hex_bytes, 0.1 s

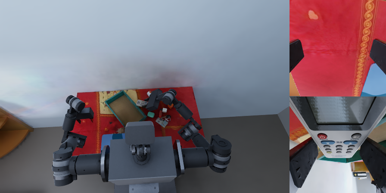R -17 1172 660, -61 77 18, -29 -1 -96, 52. L -462 1177 515, 0 100 -2, 100 0 9, 86. Camera 1268, -1 85 53, 100 2 0

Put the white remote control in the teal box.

72D9088B68247FE83ADE3800800800800800800000
